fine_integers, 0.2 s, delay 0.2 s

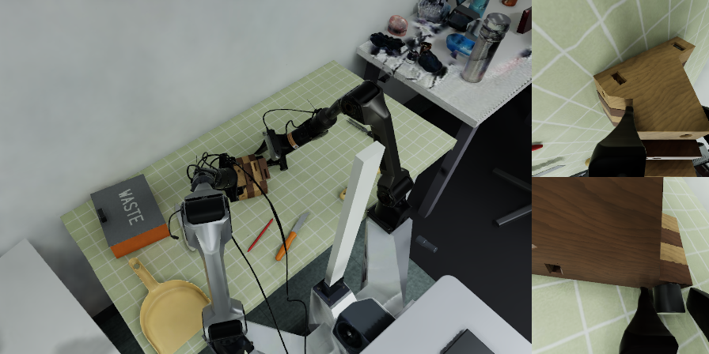R 409 -142 24, 47 60 -65, 88 -33 33, 41. L 362 -15 83, 25 -67 -70, 76 -32 57, 64. Camera -321 443 1147, 47 -39 -79, -64 -77 0
40918,-14190,2366,-20898,-16920,-12114,4146,36160,-1494,8344,20660,11282,-1425,6392

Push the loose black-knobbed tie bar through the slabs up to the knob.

39070,-18798,5840,-22788,-15086,-12259,4192,36146,-1514,8345,20655,11290,-1441,5300
